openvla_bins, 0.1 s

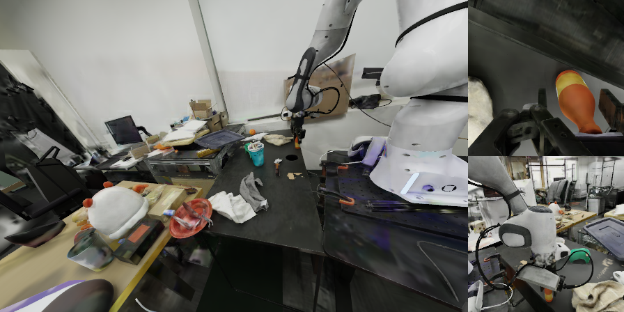R 424 -101 875, 22 86 46, 9 45 -89, 56. Camera 463, -22 -86 -46

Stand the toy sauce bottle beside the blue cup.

128 128 128 128 128 128 162
